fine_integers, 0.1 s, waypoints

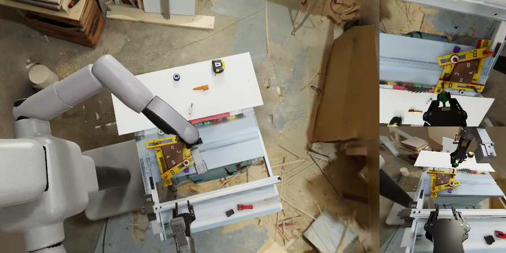R 401 -204 107, 7 79 -61, 100 -4 7, 41. L 479 78 85, -3 18 -98, -99 -16 0, 26. Camera 460 -84 1135, 4 18 -98, 97 -23 0
40069,-20426,10736,-17067,-16923,-9054,4104,47879,7793,8525,-23005,19545,2078,2589

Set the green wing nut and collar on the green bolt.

40057,-20435,10750,-17122,-17017,-9055,4175,47991,7683,7700,-23085,19459,2003,0
